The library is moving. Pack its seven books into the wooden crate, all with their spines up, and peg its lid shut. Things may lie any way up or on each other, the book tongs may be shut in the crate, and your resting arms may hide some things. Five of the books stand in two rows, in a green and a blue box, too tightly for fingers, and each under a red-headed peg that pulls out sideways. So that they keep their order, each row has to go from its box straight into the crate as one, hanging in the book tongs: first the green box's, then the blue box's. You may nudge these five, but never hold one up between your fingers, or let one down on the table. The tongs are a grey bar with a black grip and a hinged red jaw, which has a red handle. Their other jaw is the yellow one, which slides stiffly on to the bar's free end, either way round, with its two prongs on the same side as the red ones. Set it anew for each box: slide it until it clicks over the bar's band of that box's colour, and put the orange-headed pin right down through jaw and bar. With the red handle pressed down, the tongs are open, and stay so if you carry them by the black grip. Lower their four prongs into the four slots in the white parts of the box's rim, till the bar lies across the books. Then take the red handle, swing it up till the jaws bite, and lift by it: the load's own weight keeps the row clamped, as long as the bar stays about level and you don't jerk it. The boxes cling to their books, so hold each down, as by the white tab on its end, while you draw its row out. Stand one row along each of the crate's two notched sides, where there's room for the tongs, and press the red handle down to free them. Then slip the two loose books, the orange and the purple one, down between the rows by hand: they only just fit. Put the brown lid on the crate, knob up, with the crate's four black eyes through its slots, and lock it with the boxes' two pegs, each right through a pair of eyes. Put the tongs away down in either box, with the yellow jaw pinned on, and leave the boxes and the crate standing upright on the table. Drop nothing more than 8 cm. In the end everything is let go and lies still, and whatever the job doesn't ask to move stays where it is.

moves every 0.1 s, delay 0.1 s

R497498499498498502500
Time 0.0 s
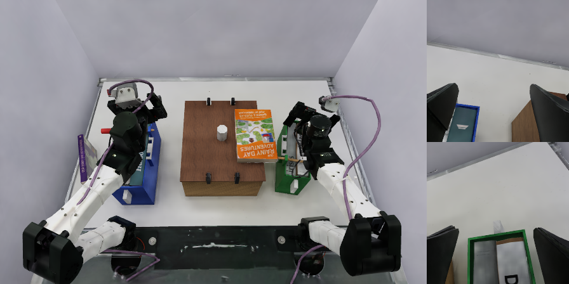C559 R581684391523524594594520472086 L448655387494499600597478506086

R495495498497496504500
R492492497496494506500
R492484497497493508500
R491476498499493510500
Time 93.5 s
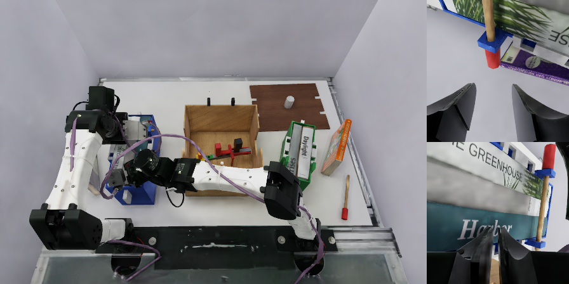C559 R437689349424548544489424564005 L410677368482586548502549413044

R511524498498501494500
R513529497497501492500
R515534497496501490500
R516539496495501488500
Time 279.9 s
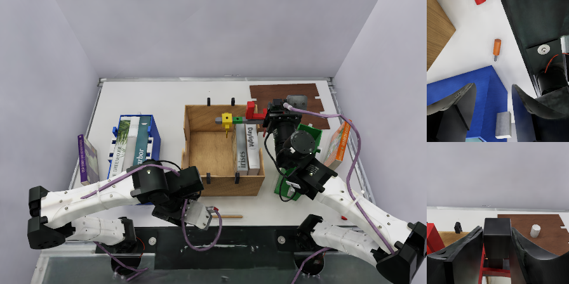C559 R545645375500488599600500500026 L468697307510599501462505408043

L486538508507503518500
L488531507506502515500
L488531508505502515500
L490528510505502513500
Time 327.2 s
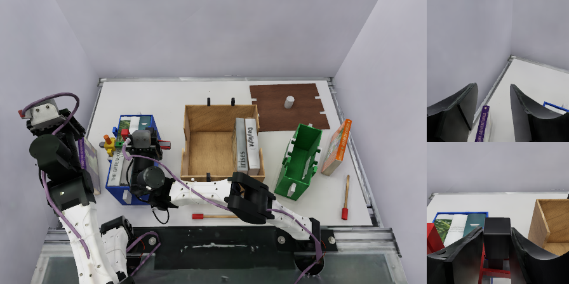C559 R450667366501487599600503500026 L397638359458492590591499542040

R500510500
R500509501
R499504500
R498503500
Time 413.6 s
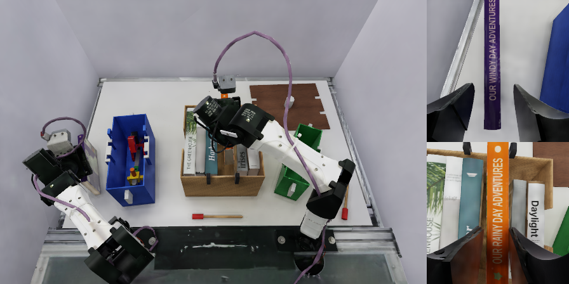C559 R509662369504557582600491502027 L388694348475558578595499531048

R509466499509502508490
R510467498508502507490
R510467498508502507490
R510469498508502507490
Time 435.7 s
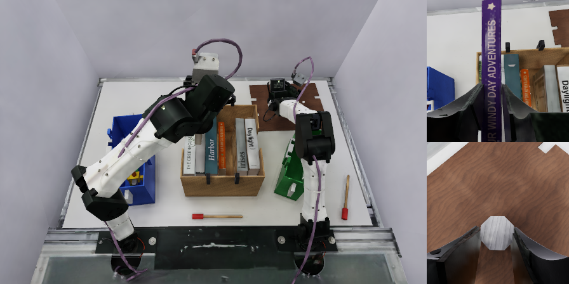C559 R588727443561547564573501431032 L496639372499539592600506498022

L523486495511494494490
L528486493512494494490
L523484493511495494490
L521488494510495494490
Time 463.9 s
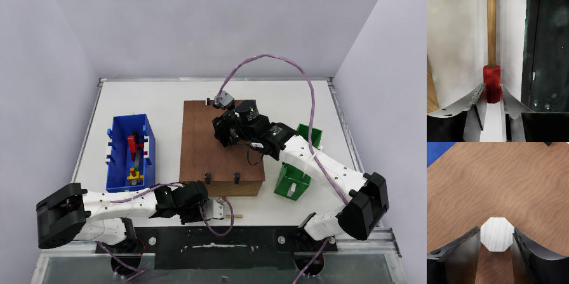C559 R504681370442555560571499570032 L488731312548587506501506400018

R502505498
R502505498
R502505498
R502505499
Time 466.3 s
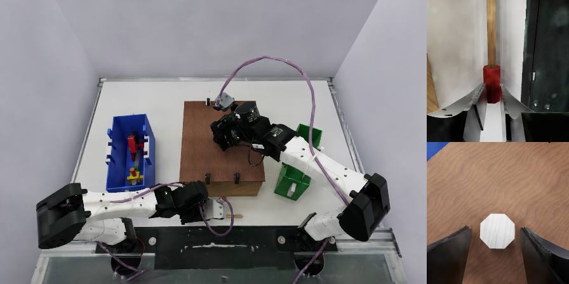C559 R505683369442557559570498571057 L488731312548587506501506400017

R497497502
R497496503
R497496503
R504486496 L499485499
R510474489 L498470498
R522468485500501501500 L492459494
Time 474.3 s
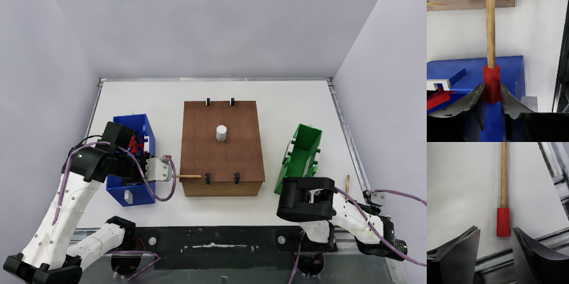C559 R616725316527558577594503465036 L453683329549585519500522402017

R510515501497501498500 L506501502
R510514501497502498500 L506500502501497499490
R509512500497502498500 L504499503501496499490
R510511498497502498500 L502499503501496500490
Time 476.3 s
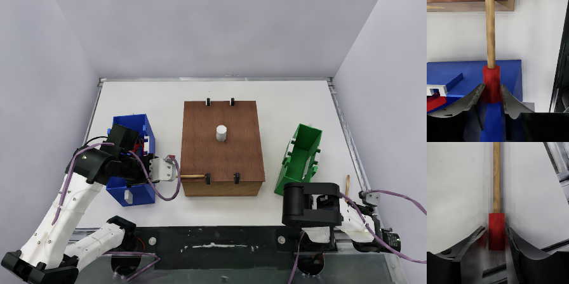C559 R619733317529559575593500464017 L455684329549585520503522402017

R500499500500500500483
R500499500500500500483
R500499500500500500483
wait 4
L502500499500501498490
L504499499500502497490
L504499499500502497490
L504499499500502497490
L503499499
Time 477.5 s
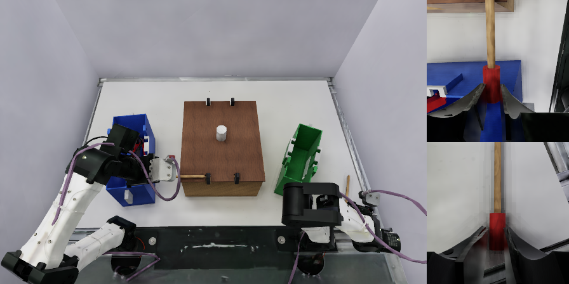C559 R619733317529559575593500464017 L455684329549585520503521402017

L503499499
L503499499
L503500499
L502500500
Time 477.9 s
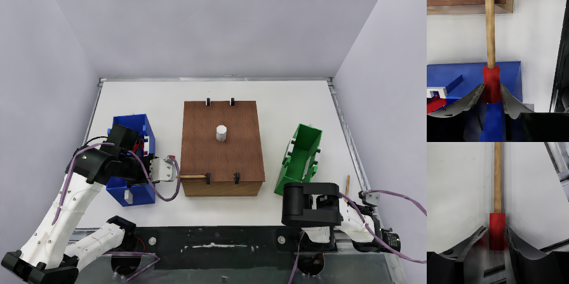C559 R619733317529559575593500464017 L455684329550584519502521402017

hold
hold
hold
hold
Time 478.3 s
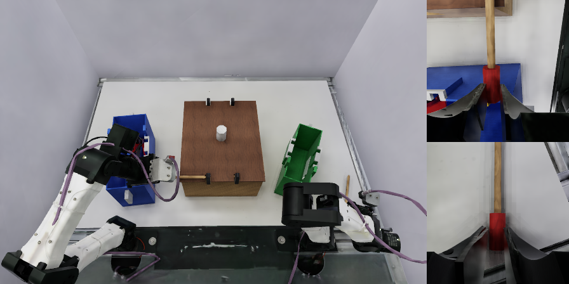C559 R619733317529559575593500464017 L456684329551584519501521402017

hold
hold
L502500500499499501490
L504500499498499502490
L504500499
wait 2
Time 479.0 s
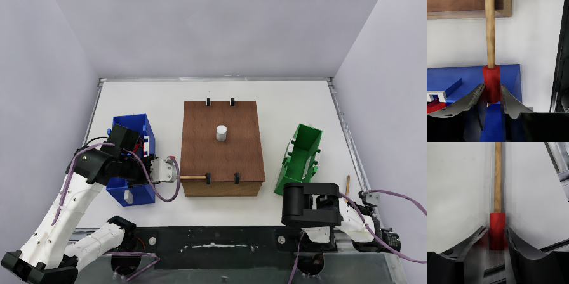C559 R619733317529559575593500464017 L456684328551584519502521402017

L500498501
L500498501
L500498502
L500497502
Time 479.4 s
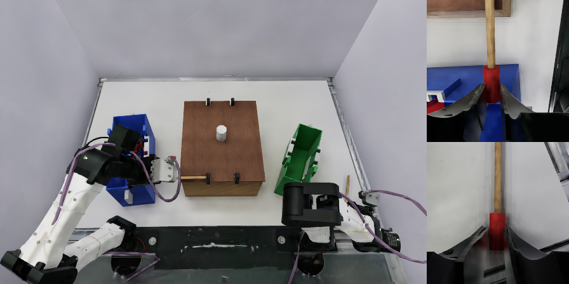C559 R619733317529559575593500464017 L456684328551584518502520402017

L500497502
L499496502
L499497502
L499498501
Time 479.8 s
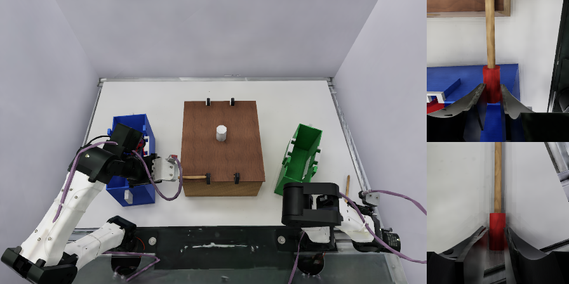C559 R619733317529559575593500464017 L457684329550585518502519402017

hold
hold
L501500500
L502500500
L504500500
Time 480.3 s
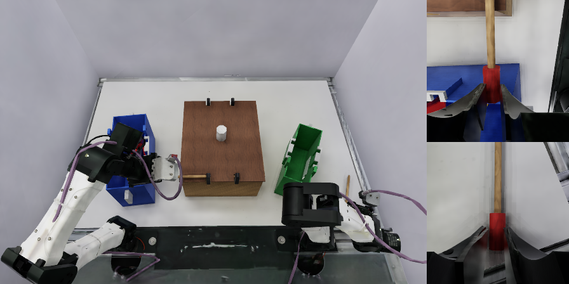C559 R619733317529559575593500464017 L457684329550585519503520402017

L505500500
L505500500
L503500501
L502500501
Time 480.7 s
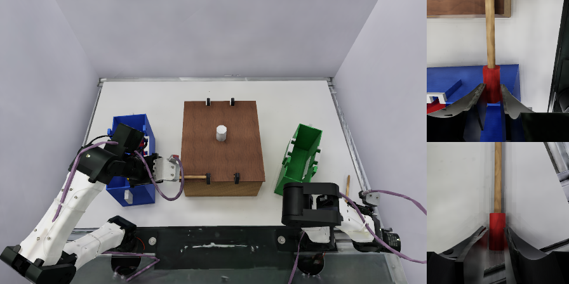C559 R619733317529559575593500464017 L458684329550585518502520402017

hold
hold
hold
hold
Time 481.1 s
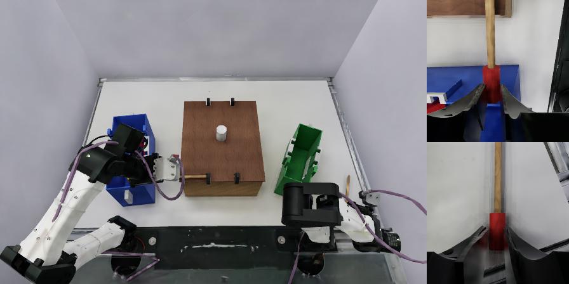C559 R619733317529559575593500464017 L458683329550585519503520402017

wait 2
L503500500499500500490
L506500501498500500490
L507500501
L508498501498500499490
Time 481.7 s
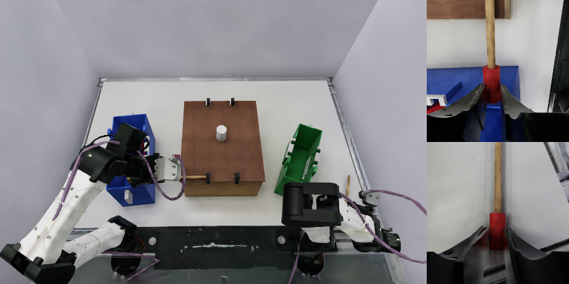C559 R619733317529559575593500464017 L459684329550585517502519402017

L508498500
L507498500
L508498500499500499490
L508498500498500499490
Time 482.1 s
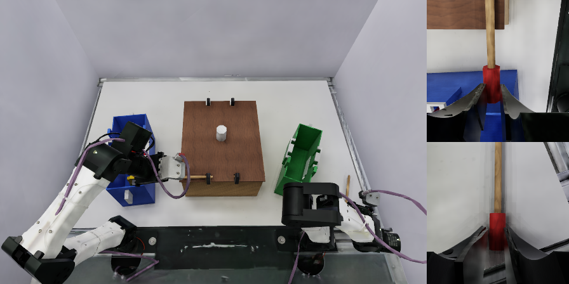C559 R619733317529559575593500464018 L461684329550585516502517401017

L508498501
L508498500
L508497500498499500490
L507497500
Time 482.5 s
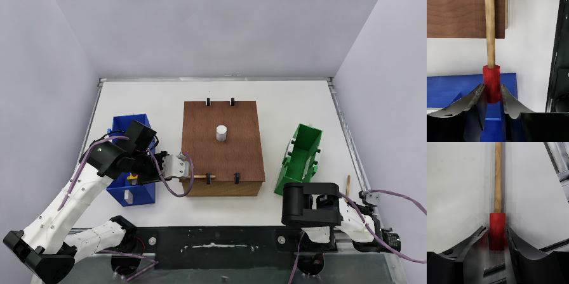C559 R619733317529559575593500464018 L464684329550586514501515401017

L508497500
L508498499498499499490
L507498500
L508498501
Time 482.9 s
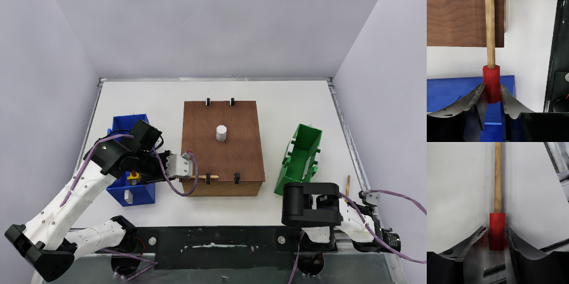C559 R619733317529559575593500464018 L466683329550586513502513401017

L509498501498500499490
L508498500
L508498501
L509498500498500499490
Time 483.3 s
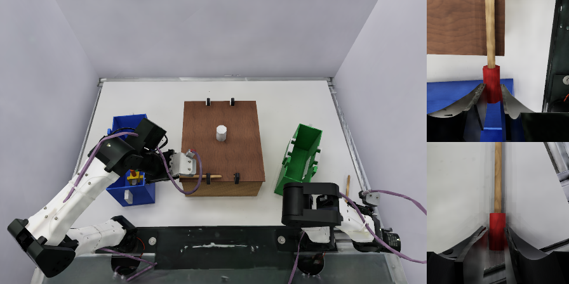C559 R619733317529559575593500464018 L469684329550586511502512401017

L508498500
L509498501
L509499500499499499490
L508498500
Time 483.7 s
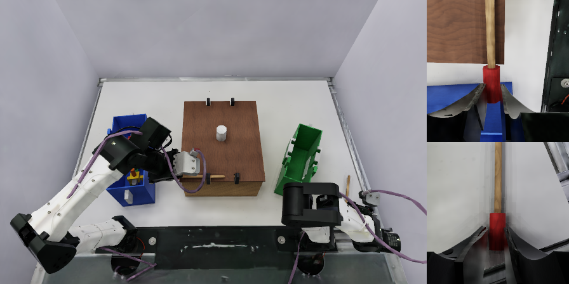C559 R619733317529559575593500464018 L471684329550586509501510401017

L505498501
L502498501
L501498501
hold
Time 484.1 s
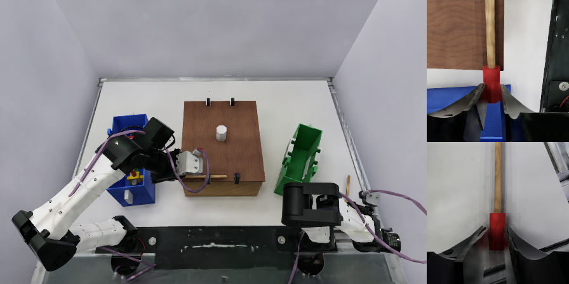C559 R619733317529559575593500464018 L472683329550586509502509400017

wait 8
L503499501499500500490
L505499501
L508500501
L509500501499501499490
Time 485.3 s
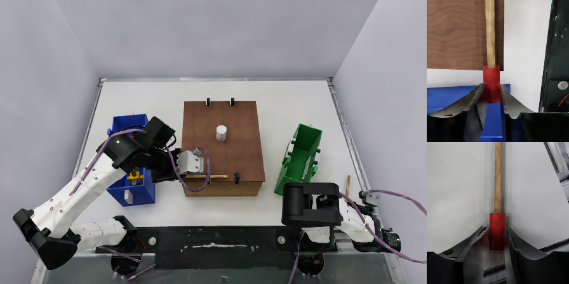C559 R619733317529559575593500464018 L473683329549587508502508400017

L510501501
L510501501
L511501501
L511501501
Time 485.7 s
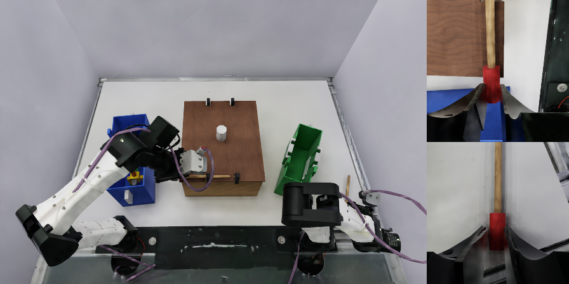C559 R619733317529559575593500464018 L475683329549587508502508400017

L511501501
L511501500
L510501500
L510501501
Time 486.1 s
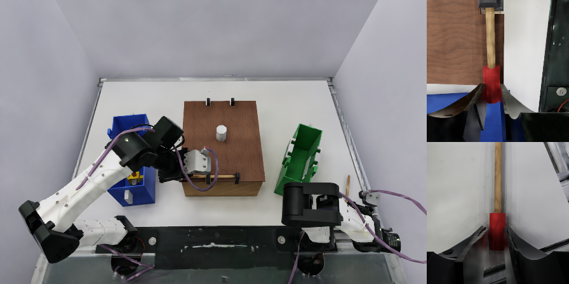C559 R619733317529559575593500464018 L478683329550586508501508400017

L510501501
L511501501
L508501501
L505501501
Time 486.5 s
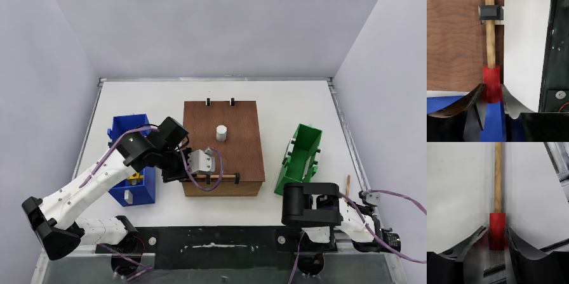C559 R619733317529559575593500464018 L481683329550586507501508400018

L503501501
L502501501
L502501501
L502501501
L502501501
hold
L504501500
L506501500
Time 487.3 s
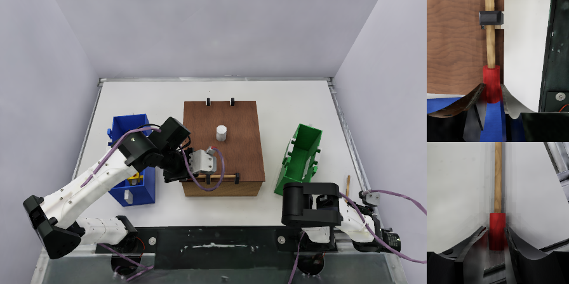C559 R619733317529559575593500464018 L481683329550586507501508400018

L508501500
L508500500
L506500500
L505500500
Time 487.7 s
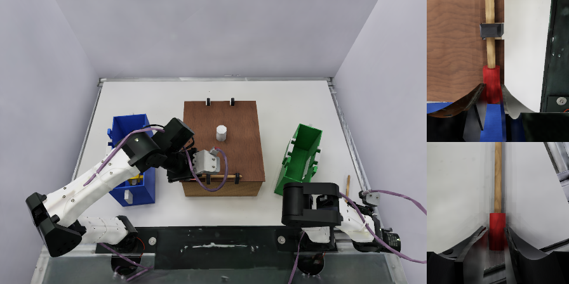C559 R619733317529559575593500464018 L485683329551586508501508400018

L506500500
L505500500
L505500500499498501490
L505500500
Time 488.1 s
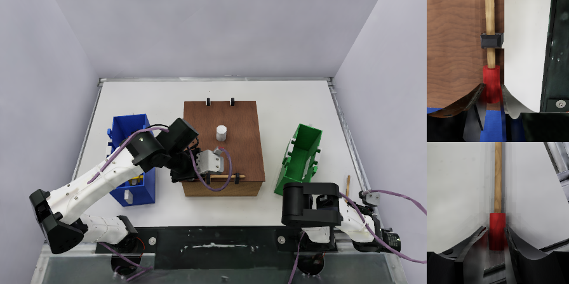C559 R619733317529559575593500464018 L487683329551586507501508400018

L504500500
L502500500
hold
L497500500
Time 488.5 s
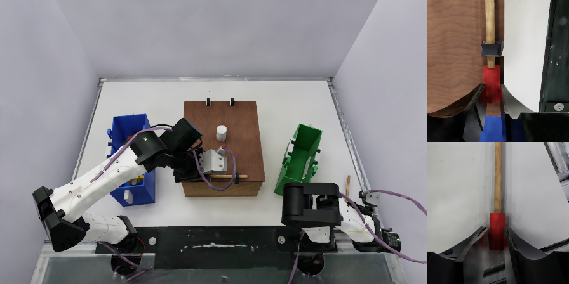C559 R619733317529559575593500464018 L489683329551586507502507400018

L497500500
L497500500
L497500500
L497500500
L497500500
L497500500
L498500500
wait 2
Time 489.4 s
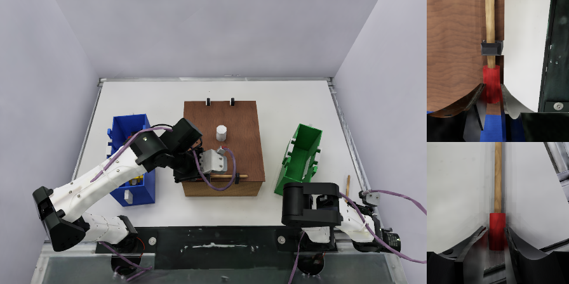C559 R619733317529559575593500464018 L488683329550586507502507400017

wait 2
L499501500500500500519
L499501500500500500519
L500501500500500500518
hold
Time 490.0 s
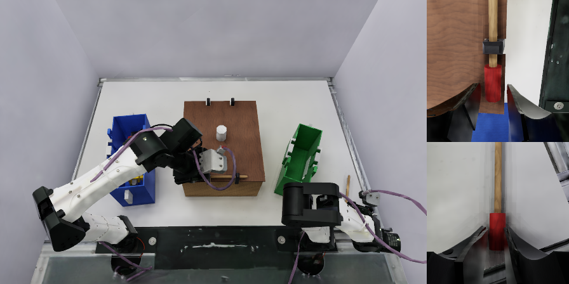C559 R619733317529559575593500464018 L488683330550586509503508400035

L501500498
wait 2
R501486502 L495488497
R501471504 L490476496
R500455510500496500490 L481467498499497499500
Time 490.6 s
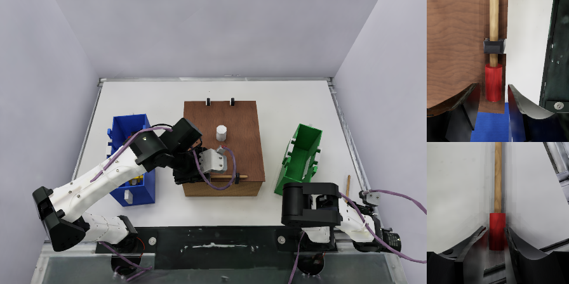C559 R620730317530559575593499464018 L488681330550586509504509400035

R495448514500492502490 L474466499498493500500
R487454518500488506490 L469478499497489501500
R481460519500486508490 L469485498496486501500
R479466518499485509490 L471490498496485501500
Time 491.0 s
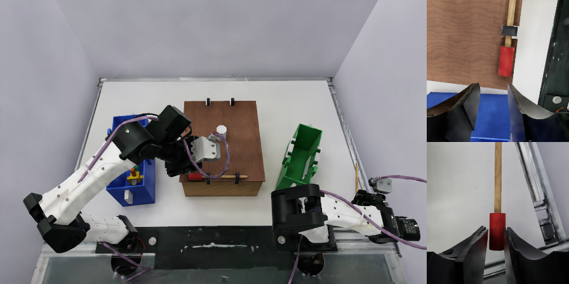C559 R622712322524557578597493475018 L482671332552584515513510401035

R480467519499484508490 L472490501496482500500
R481466520499482506490 L473489504497481500500
R483469518500483504490 L475490504497481500500
R483469519500481504490 L474490504498480500500
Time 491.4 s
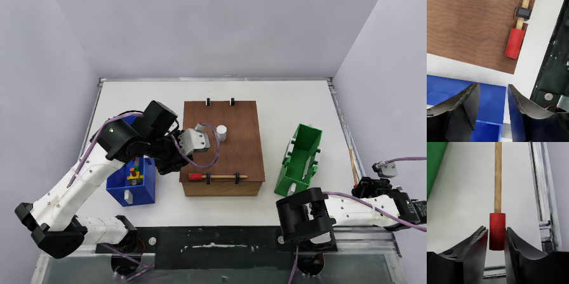C559 R618700329508558581600497492018 L476667334550584522529508405035

R482469520500481504490 L473490505498479499500
R483472519500482503490 L475491504498481499500
R481472521500480502490 L473490505499479499500
R480473522500479502490 L473490505499478499500
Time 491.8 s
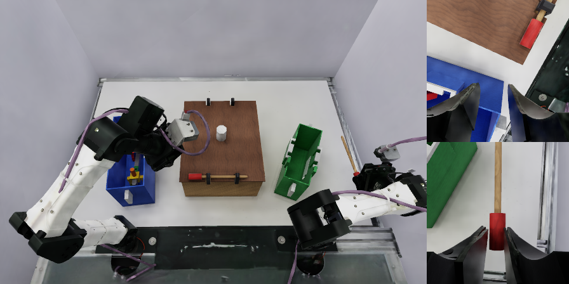C559 R614690335493558581599497511018 L470664337548582531546506412035

R483479518500482503490 L477493503499482499500
R482481521499481502490 L474492504499480499500
R480482522498479502490 L473491505499478499500
R478480529498475501490 L469489507499474498500
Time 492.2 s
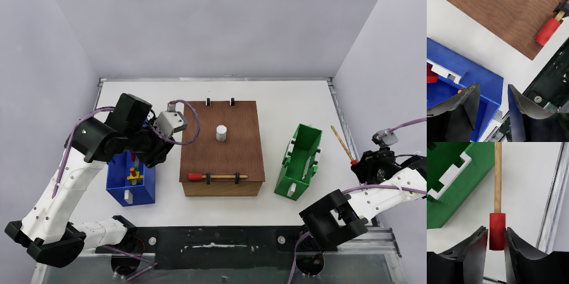C559 R610682342476558578595498531018 L463661339543581540563505422035

R478481532498473500490 L468489507500472498500
R478486532498474501490 L467490506500472497500
R477489532498474500490 L467490505500472497500
R476493533498475500490 L467490505500472497500
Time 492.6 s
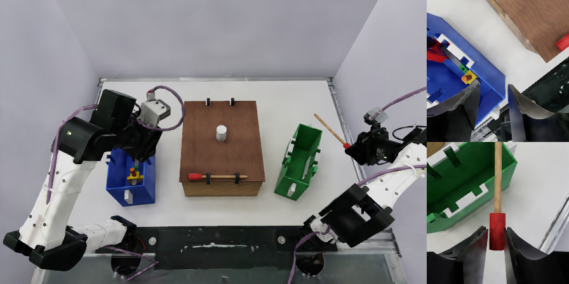C559 R604675354456559568583497556018 L455657343534579551581503441035

R475495534499475500490 L469491505500473498500
R481499524499481500490 L476494503499480499500
R482501524500482500490 L477495502499481499500
R480502525501482499490 L477495502500480498500
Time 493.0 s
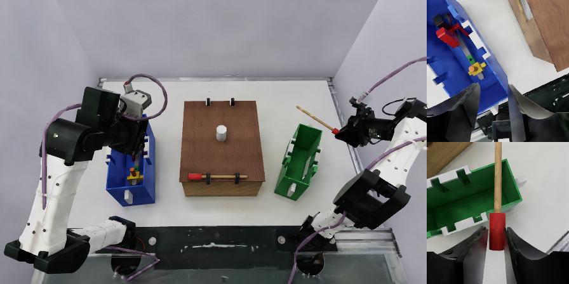C559 R597674364442559556568497574018 L448654345525577558592501460035

R481500525502483499490 L478497502500482499500
R477502529502482499490 L484498501499487499500
R476503529503483499490 L490499499499492500500
R477503530504483499490 L494499498499495501500
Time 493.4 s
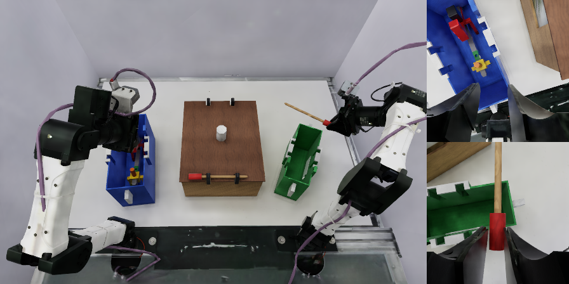C559 R592673374434559547554494584018 L443653346518577562596499473035

R473505531505482499490 L496501498499497501500
R474506532506482499490 L496502498
R475506529506484500490 L496502499
R473507529507483500490 L497502499
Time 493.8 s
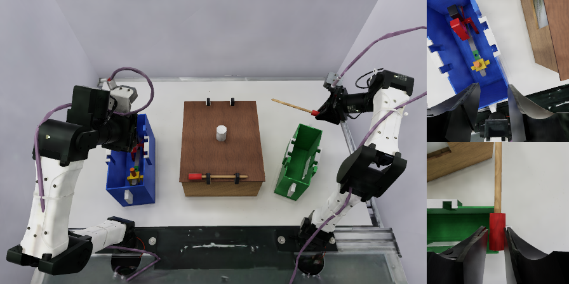C559 R583674385428558538538488592018 L443653346518577562597498474035

R471508529508483499490 L497502499
R473507527509484499490 L498501499
R471509528509483499490
R472509528510484499490
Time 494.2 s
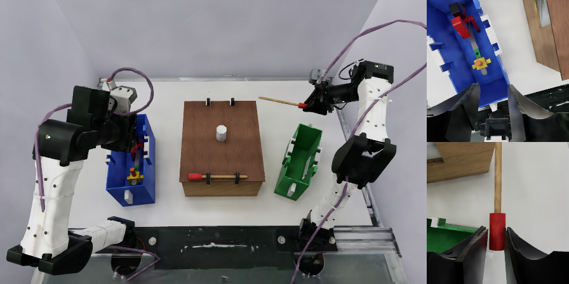C559 R575677393423557530523481595018 L443653345517577561597499475035

R474509529511485499490
R481509518507489500490
R484509515506491500490
R487509512506492500490
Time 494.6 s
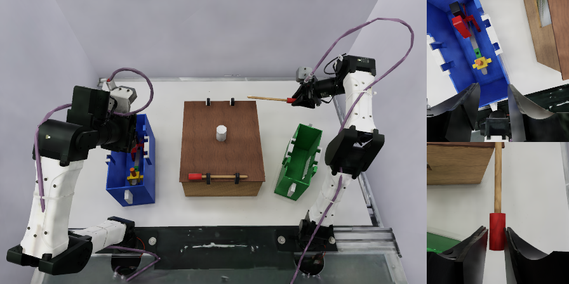C559 R568679400421556524510474596018 L442653345516577561597499475035

R486509513506492500490
R486510512505493500490
R488509512505494500490
R493507509504496500490
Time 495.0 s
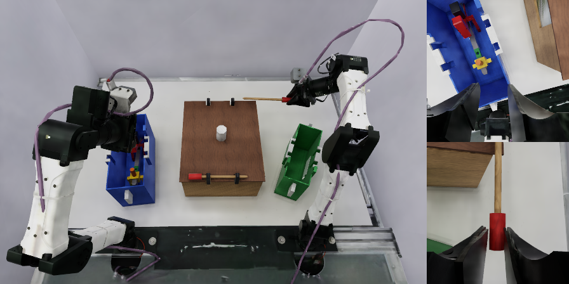C559 R564681403420556521505471596018 L442653345516577561597499475035

R495507508504497500490
R495508507503497500490
R494510506502497500490
R492513505
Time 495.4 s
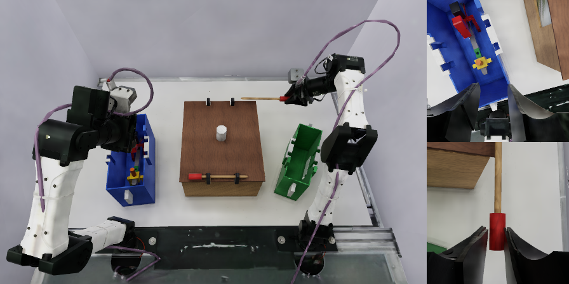C559 R563681404420556521503469595018 L442653345516577561597499475035

R493514504
R496514503
R498513502
R499510501
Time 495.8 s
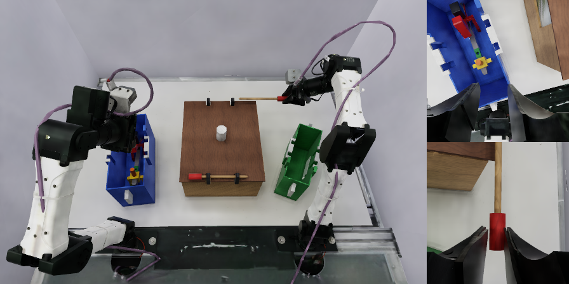C559 R562682405419555521502467594018 L442653345516577561597499475035

R499510500
R499510500
R499509500
R499506500
